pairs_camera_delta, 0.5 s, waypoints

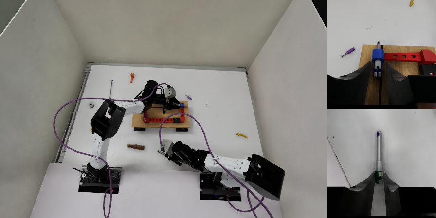R 40 258 953, -62 8 78, 43 -80 42, 16. L 85 -26 1014, 98 9 19, 1 88 -47, 29. Camera 984, 0 -47 -88

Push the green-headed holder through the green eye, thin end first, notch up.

R: position x=+0 y=-13 z=-24 rotation rx=-0.1 ry=+0.1 rz=+0.1 grip=-12 | L: position x=-20 y=-11 z=-21 rotation rx=-0.2 ry=-0.1 rz=+0.0 grip=-1
